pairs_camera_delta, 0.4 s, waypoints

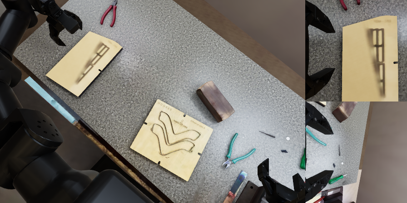R 462 227 744, 39 -56 73, 88 45 -13, 103. L -381 -305 990, 6 27 96, -64 75 -17, 103. Camera 930, 0 -22 -98

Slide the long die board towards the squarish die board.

L: position x=+10 y=+19 z=+37 rotation rx=-0.4 ry=+0.6 rz=-0.1
